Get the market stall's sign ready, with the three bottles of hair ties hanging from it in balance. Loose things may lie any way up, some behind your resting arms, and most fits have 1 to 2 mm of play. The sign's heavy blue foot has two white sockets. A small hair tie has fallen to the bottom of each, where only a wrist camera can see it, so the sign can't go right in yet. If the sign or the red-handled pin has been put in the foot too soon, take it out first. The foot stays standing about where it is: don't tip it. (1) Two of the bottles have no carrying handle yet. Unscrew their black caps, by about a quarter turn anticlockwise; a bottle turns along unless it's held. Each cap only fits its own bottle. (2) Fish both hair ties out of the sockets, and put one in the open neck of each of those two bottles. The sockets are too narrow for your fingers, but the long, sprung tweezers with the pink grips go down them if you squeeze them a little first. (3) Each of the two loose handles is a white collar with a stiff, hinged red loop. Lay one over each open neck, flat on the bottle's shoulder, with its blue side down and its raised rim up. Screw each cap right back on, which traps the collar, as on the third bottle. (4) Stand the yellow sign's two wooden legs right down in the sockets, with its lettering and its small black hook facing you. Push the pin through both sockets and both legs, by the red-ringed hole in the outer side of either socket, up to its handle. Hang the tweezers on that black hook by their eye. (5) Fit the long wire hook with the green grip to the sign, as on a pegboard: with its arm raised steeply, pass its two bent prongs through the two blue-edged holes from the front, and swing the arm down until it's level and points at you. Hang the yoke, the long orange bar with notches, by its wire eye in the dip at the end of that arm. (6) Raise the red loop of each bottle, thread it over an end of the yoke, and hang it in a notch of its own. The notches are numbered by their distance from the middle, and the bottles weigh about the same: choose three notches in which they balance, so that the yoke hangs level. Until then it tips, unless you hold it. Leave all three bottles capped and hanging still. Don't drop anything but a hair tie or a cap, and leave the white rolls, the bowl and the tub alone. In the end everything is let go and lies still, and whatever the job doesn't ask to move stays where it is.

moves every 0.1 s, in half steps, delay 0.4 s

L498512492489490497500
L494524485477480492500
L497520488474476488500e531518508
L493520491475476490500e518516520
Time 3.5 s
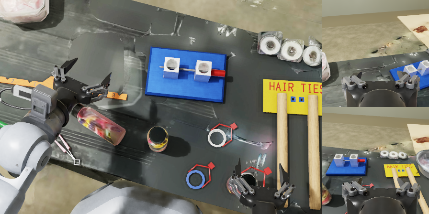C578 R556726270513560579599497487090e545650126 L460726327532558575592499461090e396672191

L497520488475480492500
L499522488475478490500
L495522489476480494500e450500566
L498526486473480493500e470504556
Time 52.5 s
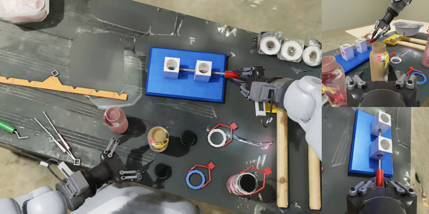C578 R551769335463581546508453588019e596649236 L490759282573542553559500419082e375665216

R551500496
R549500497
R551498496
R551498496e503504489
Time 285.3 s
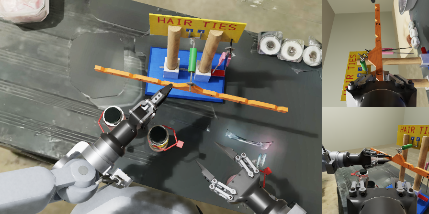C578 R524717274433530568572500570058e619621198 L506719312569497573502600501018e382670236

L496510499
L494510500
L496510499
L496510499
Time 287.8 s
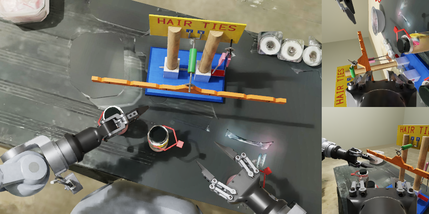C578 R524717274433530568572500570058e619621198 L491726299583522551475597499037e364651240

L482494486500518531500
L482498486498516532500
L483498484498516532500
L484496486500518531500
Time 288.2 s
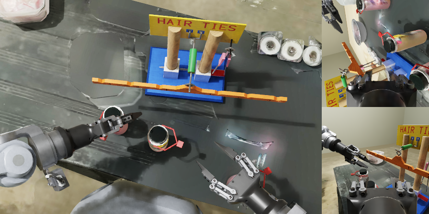C578 R524717274433530568572500570058e619621198 L485729296579546540449586502037e357639245

L484498486500518531500
L482498488499516534500
L482498486499516534500
L484496488500516531500
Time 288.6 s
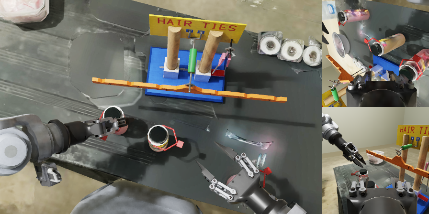C578 R524717274433530568572500570058e619621198 L480731293571563531432573506037e355632249

L486498485500516529500
L486498485498516530500
L486500485498516532500
L487500489498518532500
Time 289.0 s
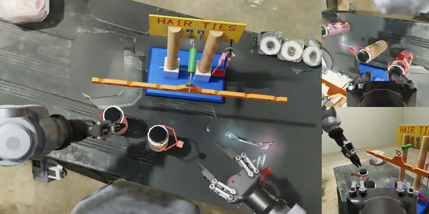C578 R524717274433530568572500570058e619621198 L473733290553582522415551515037e356631252

L488500487497516528500
L490500492500512523500
L493500491501510518500
L500498494501508510500
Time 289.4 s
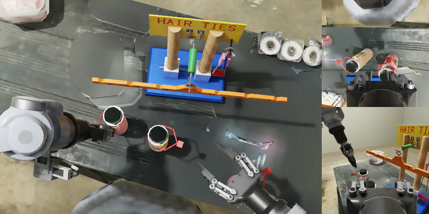C578 R524717274433530568572500570058e619621198 L468735287533593515407529524037e360636256

L498498494498506509500
L492500494497506513500
L492502494500508515500
L492502494500510516500
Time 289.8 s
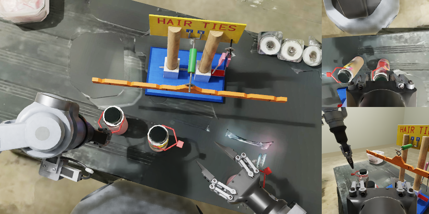C578 R524717274433530568572500570058e619621198 L465735286518598513406513532037e365642260

L496500495499506511500
L504498501e505492519
Le500486515
hold
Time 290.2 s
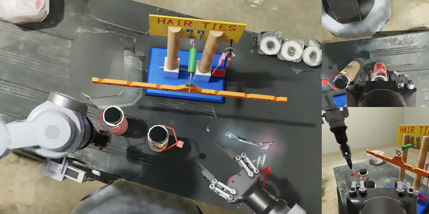C578 R524717274433530568572500570058e619621198 L462736284508599511407504536037e368645263

hold
hold
L502518501500500500493
L505532503500500500493
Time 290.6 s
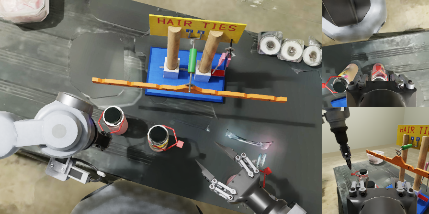C578 R524717274433530568572500570058e619621198 L462736284506599511407501537037e371645266

L502536501500498500495
L501532498
L501526498e507500509
L501520498e506496513
L501516504
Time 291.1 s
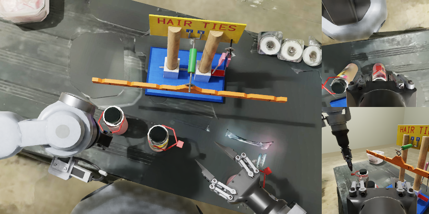C578 R524717274433530568572500570058e619621198 L463740285506599511407501537032e371646266

L503516503
L502514501
L502514501
L500512500
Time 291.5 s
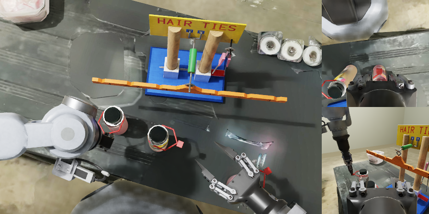C578 R524717274433530568572500570058e619621198 L463744285506599511407502537031e372647267

L499506498500500500469
L499502496500500500469
L501502496500500500481
L501502496500500500486
